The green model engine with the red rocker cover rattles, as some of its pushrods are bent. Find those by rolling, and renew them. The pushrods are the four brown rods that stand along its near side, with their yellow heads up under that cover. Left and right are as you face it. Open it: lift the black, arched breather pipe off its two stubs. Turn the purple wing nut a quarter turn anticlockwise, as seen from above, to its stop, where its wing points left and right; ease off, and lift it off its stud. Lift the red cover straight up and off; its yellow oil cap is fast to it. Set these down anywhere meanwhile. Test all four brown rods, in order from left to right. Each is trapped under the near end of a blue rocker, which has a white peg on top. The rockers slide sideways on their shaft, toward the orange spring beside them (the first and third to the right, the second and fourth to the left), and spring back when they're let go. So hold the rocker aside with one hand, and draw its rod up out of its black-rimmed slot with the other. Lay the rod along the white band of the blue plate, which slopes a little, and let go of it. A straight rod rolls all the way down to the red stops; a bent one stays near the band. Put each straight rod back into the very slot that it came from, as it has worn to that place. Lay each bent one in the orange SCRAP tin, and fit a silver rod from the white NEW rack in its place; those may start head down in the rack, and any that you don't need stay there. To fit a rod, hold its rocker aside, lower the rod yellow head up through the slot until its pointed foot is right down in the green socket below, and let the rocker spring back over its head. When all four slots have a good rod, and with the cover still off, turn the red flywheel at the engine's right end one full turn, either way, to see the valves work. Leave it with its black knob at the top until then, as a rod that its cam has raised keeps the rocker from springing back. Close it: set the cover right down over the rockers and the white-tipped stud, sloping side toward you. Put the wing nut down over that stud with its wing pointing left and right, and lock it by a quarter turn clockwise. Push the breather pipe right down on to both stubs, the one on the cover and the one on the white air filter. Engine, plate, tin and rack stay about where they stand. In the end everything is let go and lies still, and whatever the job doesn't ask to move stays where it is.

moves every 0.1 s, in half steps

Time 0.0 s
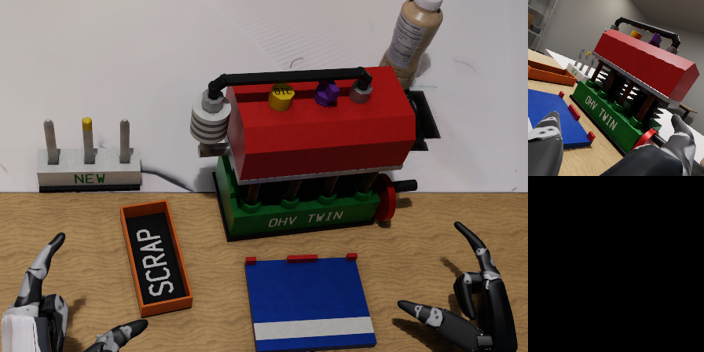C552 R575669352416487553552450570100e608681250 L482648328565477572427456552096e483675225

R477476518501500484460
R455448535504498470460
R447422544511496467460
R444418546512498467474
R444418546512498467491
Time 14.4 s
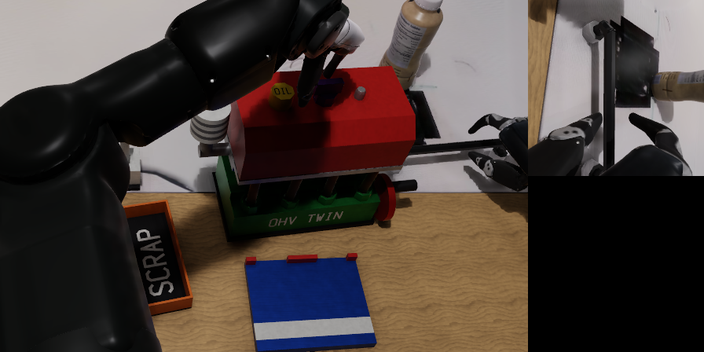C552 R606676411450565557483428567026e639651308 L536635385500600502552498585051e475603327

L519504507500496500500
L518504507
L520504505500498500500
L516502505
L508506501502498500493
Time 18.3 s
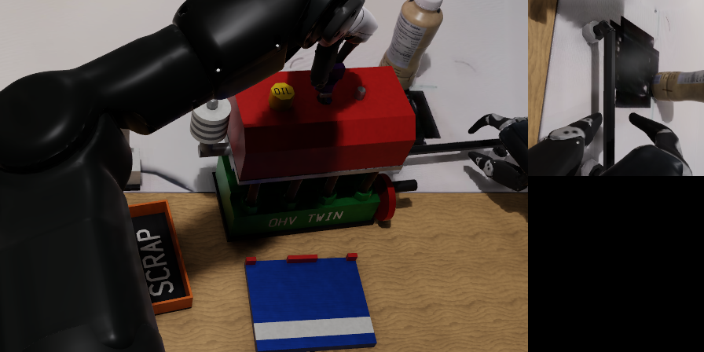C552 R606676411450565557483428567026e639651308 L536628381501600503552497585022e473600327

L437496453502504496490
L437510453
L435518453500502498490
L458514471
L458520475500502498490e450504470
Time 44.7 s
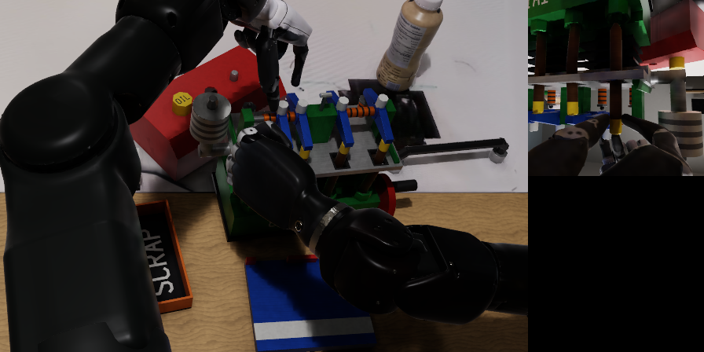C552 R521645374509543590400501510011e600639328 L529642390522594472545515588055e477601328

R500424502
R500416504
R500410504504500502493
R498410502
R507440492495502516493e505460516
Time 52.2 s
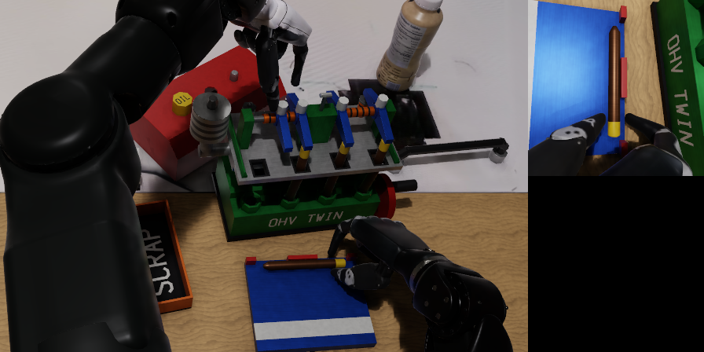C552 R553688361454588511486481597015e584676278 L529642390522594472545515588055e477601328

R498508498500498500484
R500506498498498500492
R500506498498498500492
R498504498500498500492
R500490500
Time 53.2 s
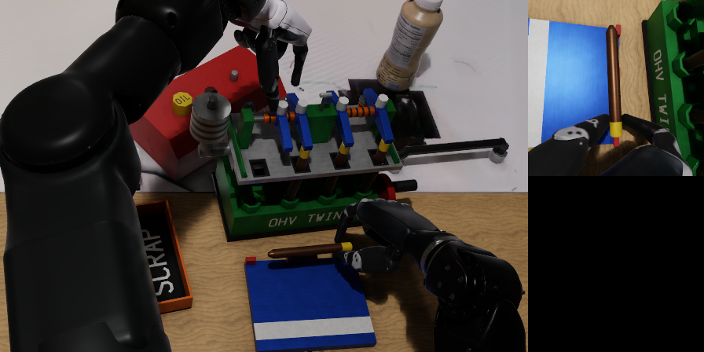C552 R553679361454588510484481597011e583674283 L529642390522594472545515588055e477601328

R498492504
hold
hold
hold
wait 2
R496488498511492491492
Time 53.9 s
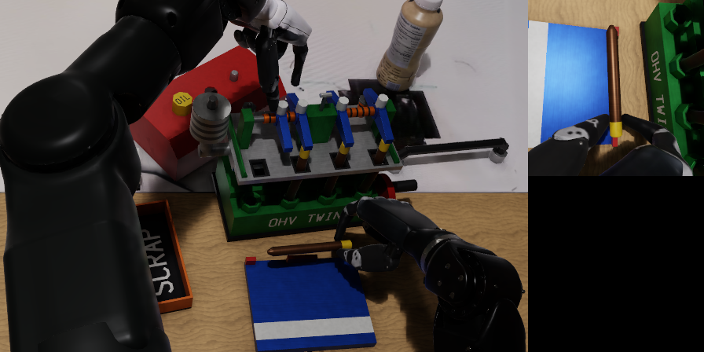C552 R552678361455588510484480597011e583673284 L529642390522594472545515588055e477601328

R492476495523484482492
R486466497528478478492
R488466501528480478492
R485464507530480476492
R483460507530478476492
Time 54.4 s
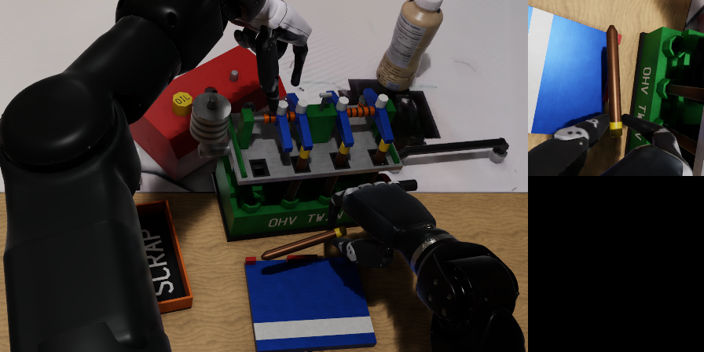C552 R548670362468592523464465586011e586673286 L529642390522594472545515588055e477601328

R481458511530478476492
R481456515530480476492
R479454514530480476492e532482549
R479452516530480476492e534478555
R481450519530480474492
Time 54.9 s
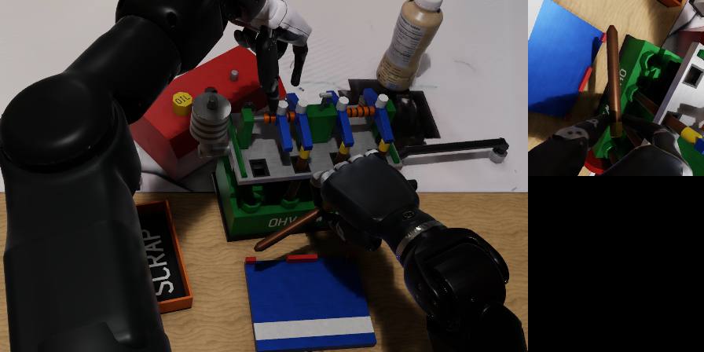C552 R543659365480589540442456569011e591670295 L529642390522594472545515588055e477601328

R481448519530480472492
R477446516528480472492
R477446516528482474492
R477444514530482472492
R477444512528482472492
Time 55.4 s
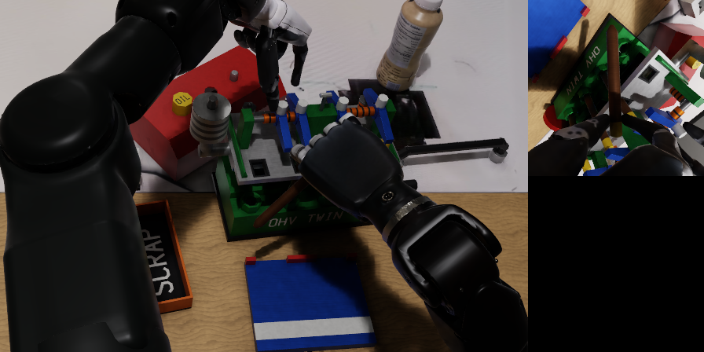C552 R536645368491581558423458547011e593663306 L529642390522594472545515588055e477601328

R477442510528482472492
R477442508528484472492e517442565
R475444506528484470492e521434568
R479442510530484470492
R479446514530486470492
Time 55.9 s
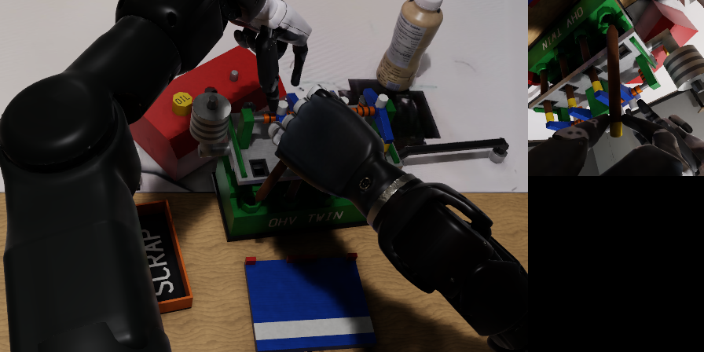C552 R529632369500567574409470527011e595650320 L529642390522594472545515588055e477601328

R477454514528486470492
R475464518528488470492e516422555
R476468524528488470492e522416554
R484474531531488466492
R484482531530490468492
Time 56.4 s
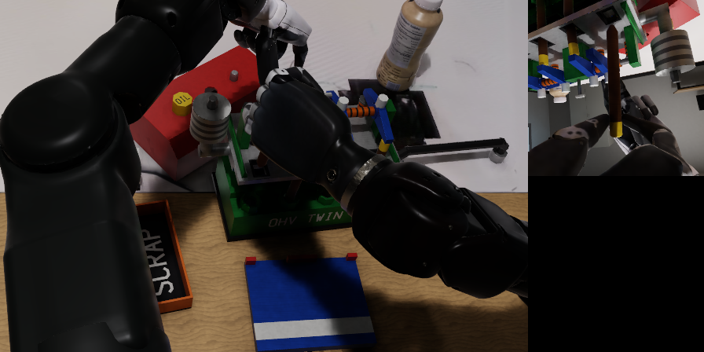C552 R522625373506547588401490512011e597636329 L529642390522594472545515588055e477601328

R491506517517494481492
R500524506505498492492e517474513
R504532502e519482509
R506528506
R504536504
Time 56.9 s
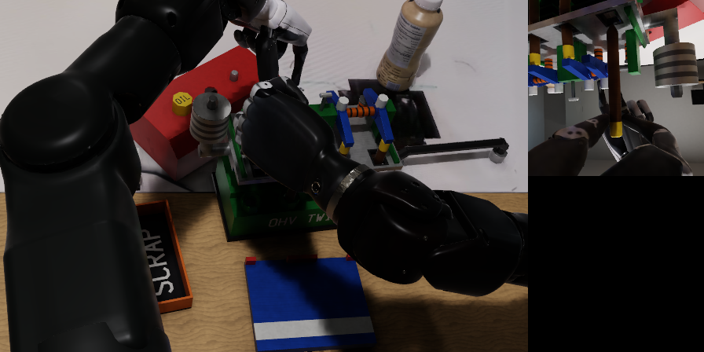C552 R521629375507541591401495510011e599633331 L529642390522594472545515588055e477601328

R502554500
R502568496
R502568496498500496492
R502550496
R502542498
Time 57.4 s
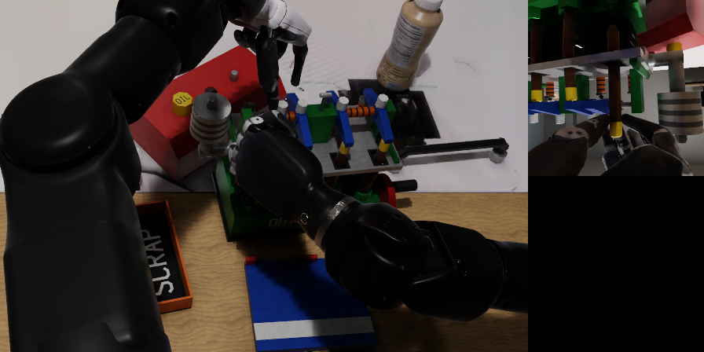C552 R521641374507541591401496510011e601639328 L529642390522594472545515588056e477601328

R502536500
R502536498
R502526498
R502522500
R502520500498500500493
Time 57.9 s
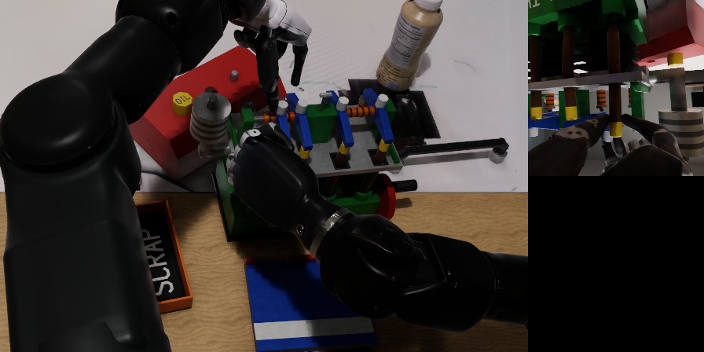C552 R521646375507541591401496510011e601642326 L529642390522594472545515588056e477601328

R502522500
R502520502494500500493
R504520504494500500493
R504516506494500500493
R504512504
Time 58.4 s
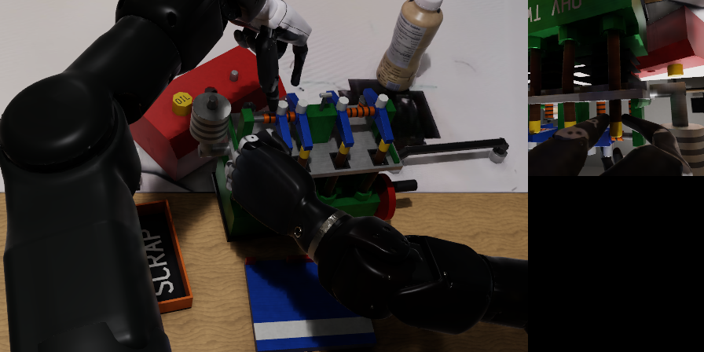C552 R521650375507544590401496510011e602643325 L528642390522594472545515588056e477601328

R502506502
R502504500
R502504502
R504504502
R504506502
R502504500
R500504500
R502504500
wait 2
R500502500500500500517
R500502500500500500517
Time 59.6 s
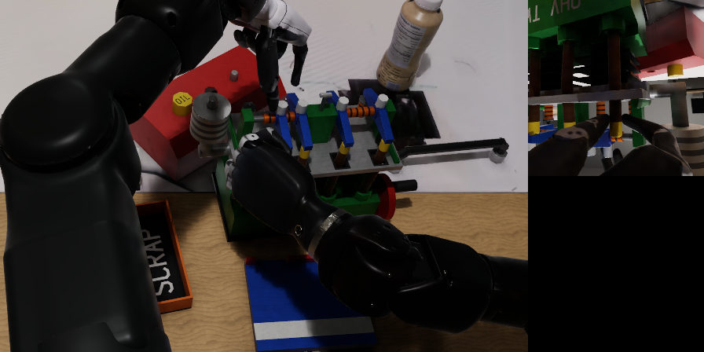C552 R521650375507545589401496510014e602643325 L528642390522594472545515588056e477601328

R500502500500500500509
hold
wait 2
R497494490 L486502495
R495490484 L475502492
R494486471 L467500491
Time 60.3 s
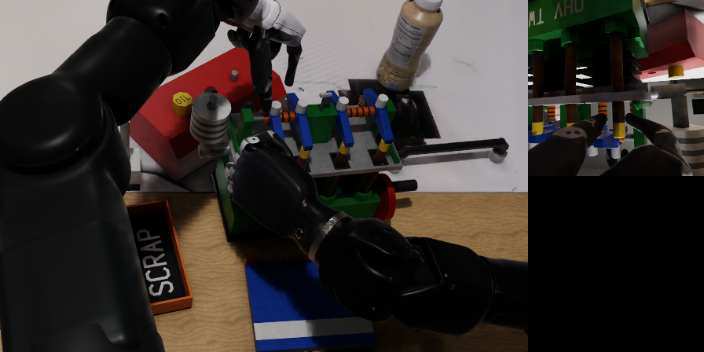C552 R522650374508545589401496510018e602643325 L526642389522594473545515588056e474601327

R495482464 L467500491
R501486464502484500507 L464500493
R510494469502470500507 L462500493
R535502489502468496505 L474480496
R548506502502470494500 L486460499
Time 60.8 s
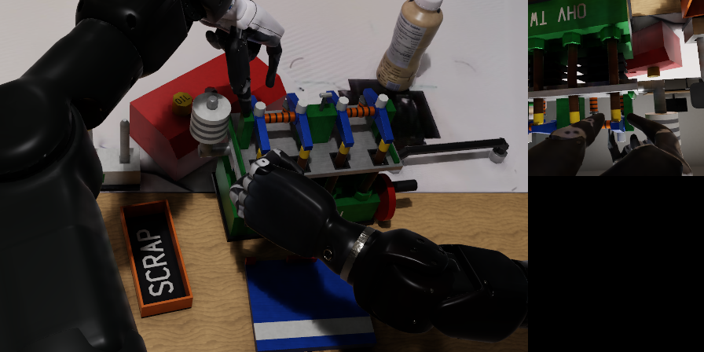C552 R522647366488544589401495489021e611641326 L520641388522593472546516588056e470601326

R553502514502472494500 L515456517511506493500
R555498520502474494500 L542460533521510488500
R545496521502484496500 L536478527517508489500
R540496523504486496500 L541496521517510491500
R533498518502480496500 L540504525519510489500
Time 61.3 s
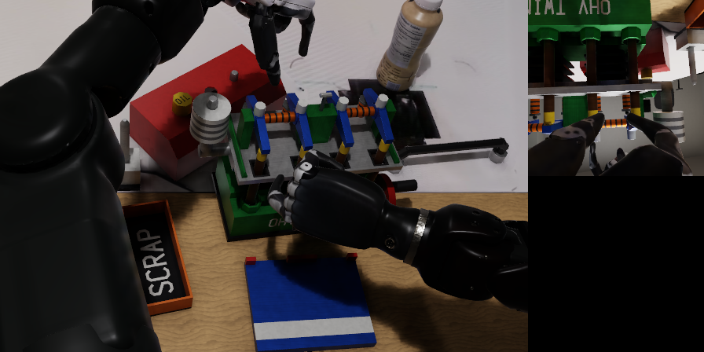C552 R529647367469544584406496467021e627635326 L530634394529595485553497585056e474600327

R537500519502482494500e544452505 L540508523515508491500
R530498522502488494500e533454509 L533516512511506493500
R520494522504490496500 L526516506508506495500
R513492519502492498500 L518518501506506494500
R511496515502494496500 L514514501506504496500
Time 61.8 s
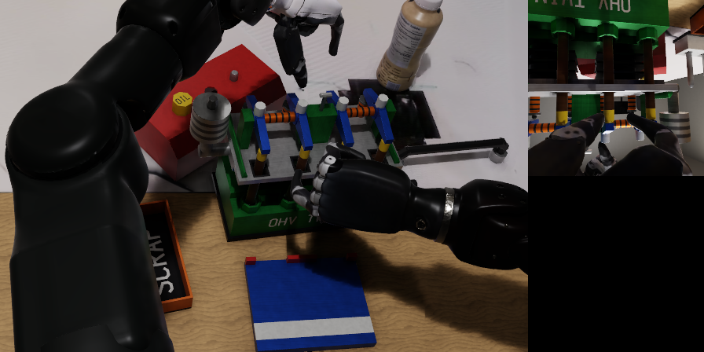C552 R534647370460544580410499456021e634627327 L538637397535594492557485581056e478604328

R507496513502496496500 L508512501504504498500
R507498509500494498500 L506510502502504498500
R506500506500494498500e506476506 L508508503504502498500
R507500509500496498500e504476506 L506510502504502498500
R505494510502496498500 L506510500502502498500
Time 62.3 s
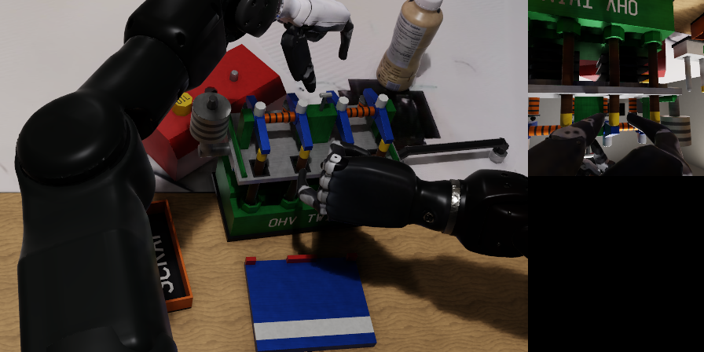C552 R535648371457545578412500452021e635624328 L541639397537593495560481578056e480606328

R503492508 L502506500
R502496504 L496504502
L492502503
L492502501
L492502501
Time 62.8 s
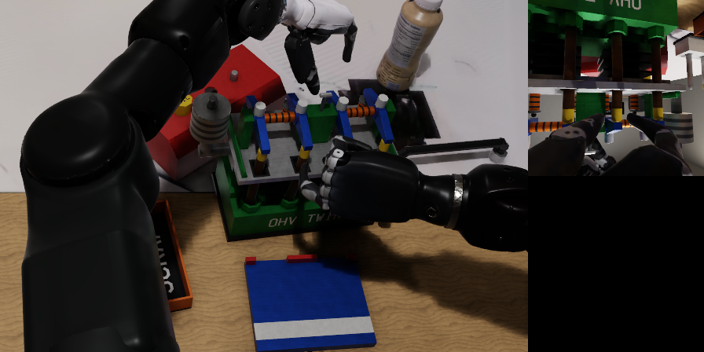C552 R535647372457545578413500451021e635623328 L542639397537593495560481578056e480606328

L492502501
L494500502
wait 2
L496510500
L496520502
L496526500
L498526500
L500520498
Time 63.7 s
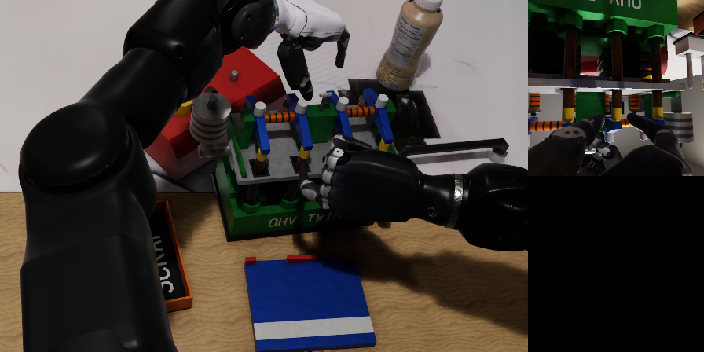C552 R535647372457545578413500451021e635623328 L541643397537593495559480578056e480608328

L502516498
L492508497
L484502495
L476500494
L470502496
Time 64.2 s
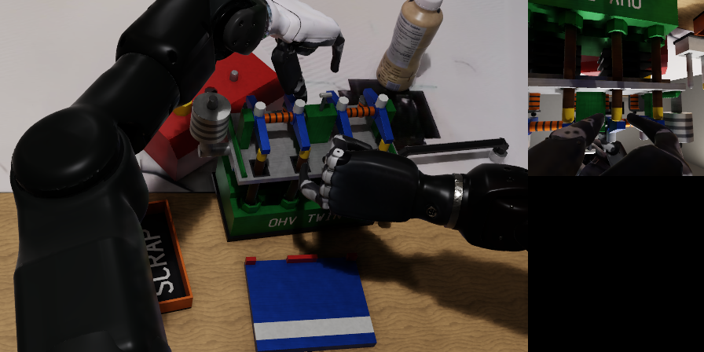C552 R535647372457545578413500451021e635623328 L539644397537593495560480577056e478609327

L468504496
L472504496
L474504496
L480506499
L478506498
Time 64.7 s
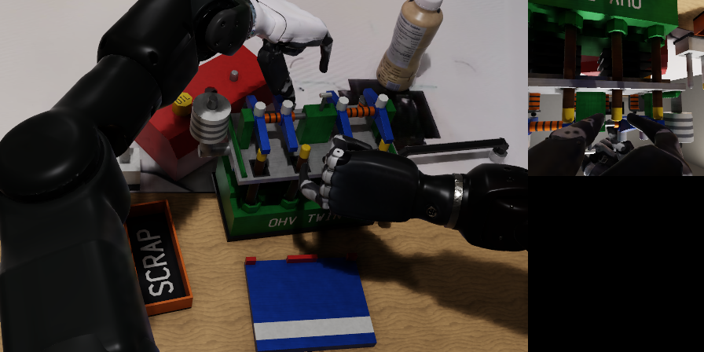C552 R535647372457545578413500451021e635623328 L536644396538592495560479577056e475610326

L476504498e478490494
L474506498e476490494
L476506498
L484506501
L488506501
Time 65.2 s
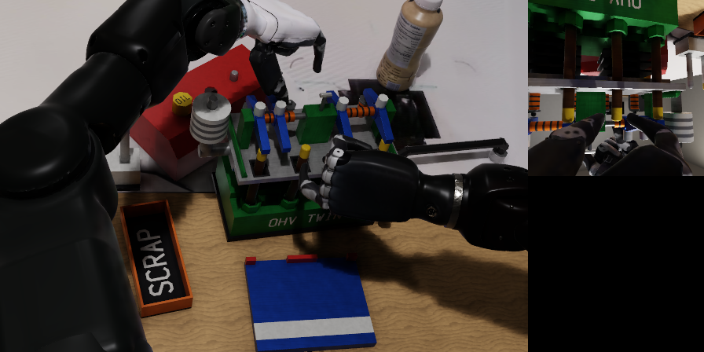C552 R535647372457545578413500451021e635623328 L534644395538592495560479577056e473608326

L488506501
L488506501
L488506501
L490506501
L490504501
L492504501
L492504499
L492504499
L492504499
L492504499
L492504499
L492504499
L492504499
L492504499
R493504510 L492504499
R489508515 L492504499
R487508515 L492504499
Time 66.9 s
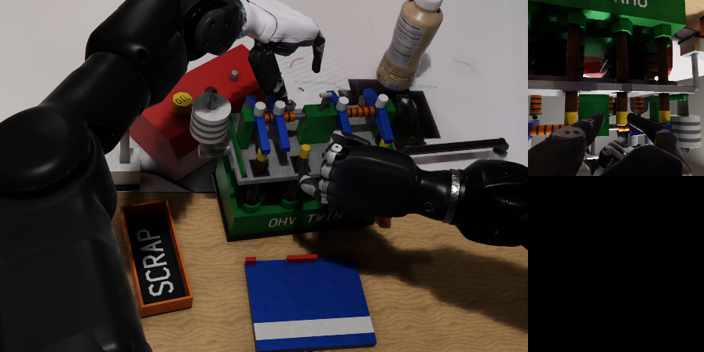C552 R535648375457545579412500452022e634623328 L533644395538592495560479577056e473608326

R485506509 L492504499
R488504505 L492504499
R488504505 L492504499
R487504507 L492504499
R491502507 L492504499
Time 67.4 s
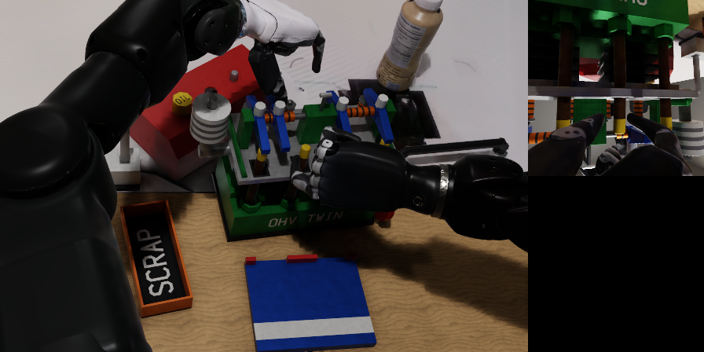C552 R533649377457545578412500452022e631624329 L533644395538592495560479577056e473608326

R492502503 L492504499
R492502503 L492504499
R492500501502498500476e494492506 L492504499
R494498500502498500476e496492504 L492504499
R496498498500498500492 L492504499
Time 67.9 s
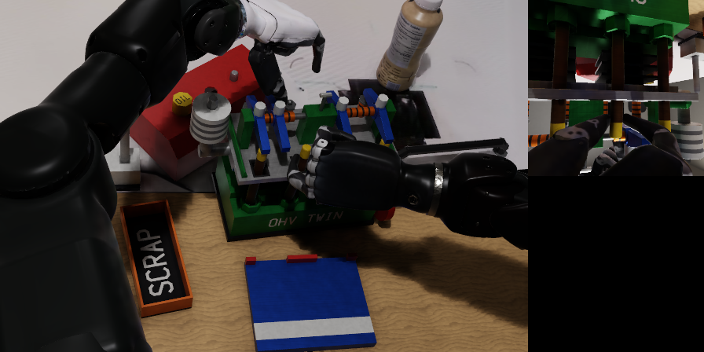C552 R532650378457545578413501451011e630623330 L533644395538592495560479577056e473608326

R498498500500500500492 L492504499
R498498500500500500492 L492504499
R496498498 L492504499
L492504499
L492504499
L492504499
L492504499
L492504499
L492504499
L492504499
L492504499
L492504499
L492504499
L492504499
L492504499
R504494498504500502492 L492504499
R506488496506500504492 L492504499
R506478496506500504492 L492504499
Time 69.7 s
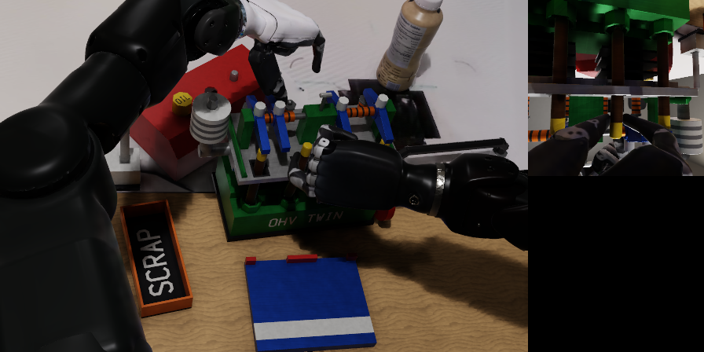C552 R532648378456543579413501451011e630622330 L533644395538592495560479577056e473608326

R502470496 L492504499
R502456498 L492504499
R500442498 L492504499
R500428500 L492504499
R500418500 L492504499
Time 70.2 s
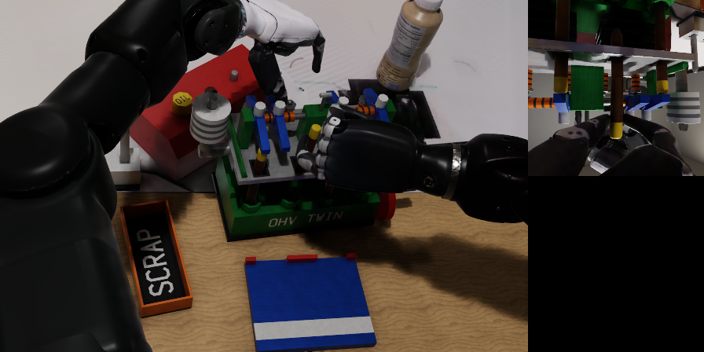C552 R533638377456543579413500452011e632617331 L533644395538592495560479577056e473608326

R498410502504498498493 L492504499
R498410502 L492504499
R508442495493510508493 L492504499
R521476484481520517493e523488492 L492504499
R526508474475520518493e527512486 L492504499
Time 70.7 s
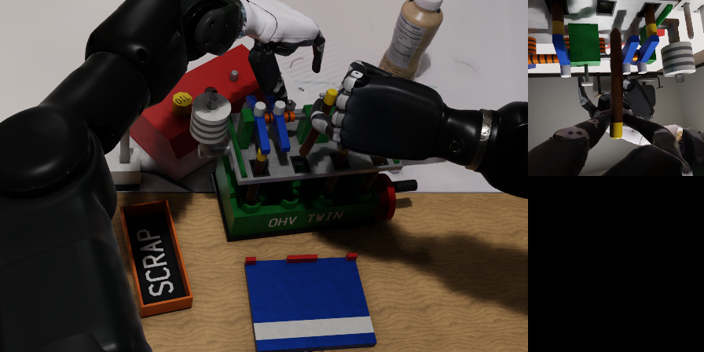C552 R534624375459547578409490459011e634609331 L533644395538592495560479577056e473608326

R528520476475520516493 L492504499
R522526476472522520493 L492504499
R518534471472522520493 L492504499
R516540471470522520493 L492504499
R514542471470522520493 L492504499
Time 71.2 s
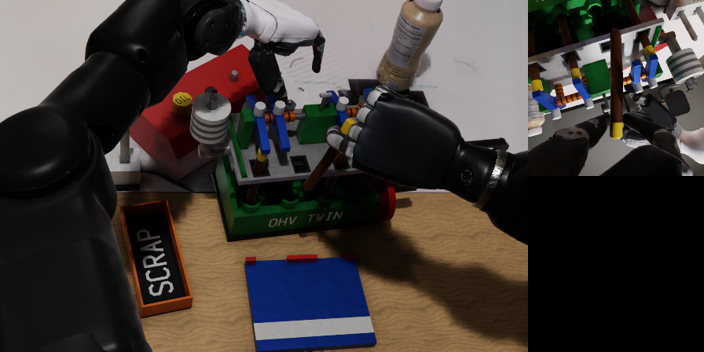C552 R540630370466558574407468483011e638619327 L533644395538592495560479577056e473608326

R514544471470522520493 L492504499
R512548469470520520493e495596464 L492504499
R512548469470520520493e489608457 L492504499
R511554467468522522493 L492504499
R511556467468522522493 L492504499
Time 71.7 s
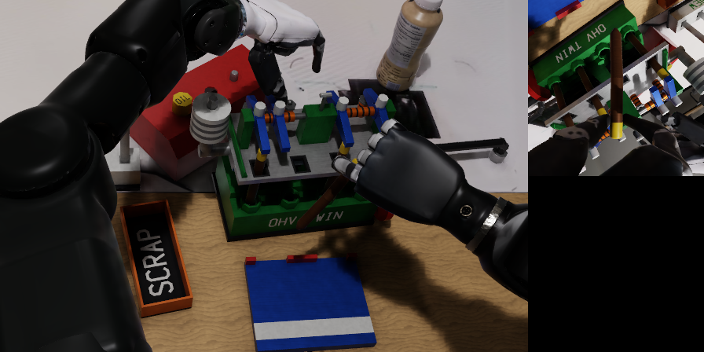C552 R545641365469570565413452511011e636638320 L533644395538592495560479577056e473608326

R510552469468522522493 L492504499
R512550469468522520493e473598438 L492504499
R512548469470522520493e465604427 L492504499
R509554463468522524493 L492504499
R507556462468522522493 L492504499
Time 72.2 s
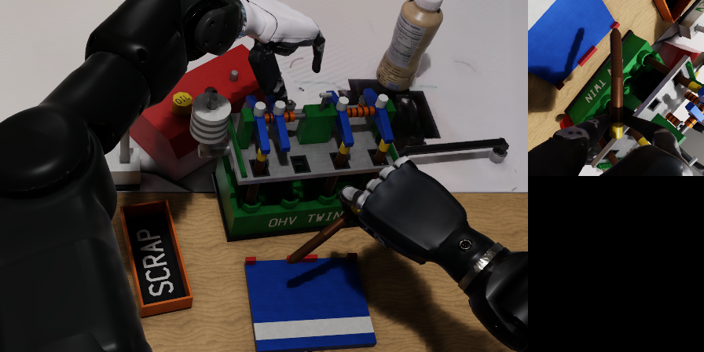C552 R549653358469579553427445540011e630657307 L533644395538592495560479577056e473608326

R511550467468524520493e457576425 L492504499
R511546467468524520493e450576418 L492504499
R507548464468524522493 L492504499
R505550464468524522493 L492504499
R509546467470524520493e442554413 L492504499
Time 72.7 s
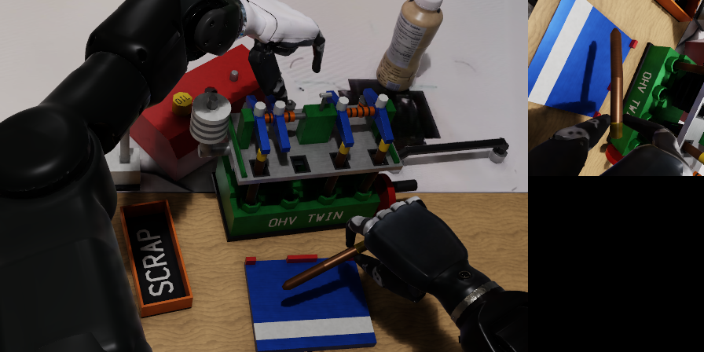C552 R552664352466585540447448567011e620671291 L533644395538592495560479577056e473608326

R509546465468524522493 L492504499
R505546464468524522493 L492504499
R508544469468526520493e430534417 L492504499
R506542468468526520493e426526418 L492504499
R504542468468524520493 L492504499
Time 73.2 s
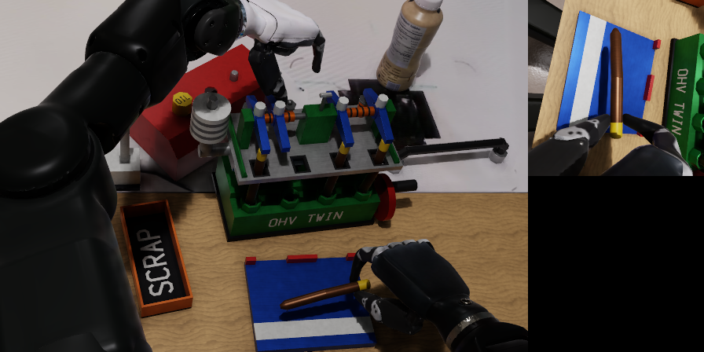C552 R555674344459587526471461587011e605679273 L533644395538592495560479577056e473608326

R502540470470524520493 L492504499
R506540474471526518493e423506432 L492504499
R501542480479516512493e438502437 L492504499
R495544488491506507493 L492504499
R496538494 L492504499
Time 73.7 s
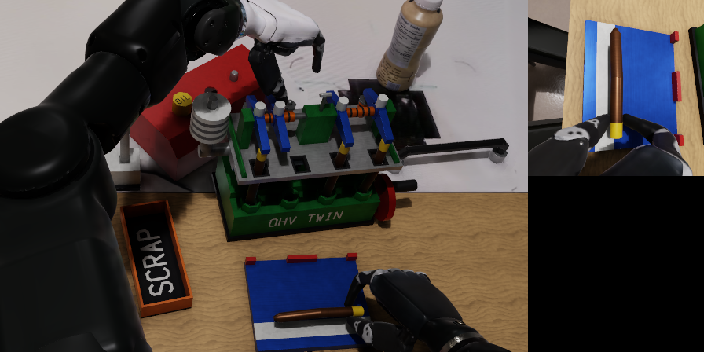C552 R555683340452586519486471595011e593680260 L533644395538592495560479577056e473608326

R504532494e472498466 L492504499
R504520496e462496471 L492504499
R498512496 L492504499
R496504496498502500525 L492504499
R500500498498500500525 L492504499
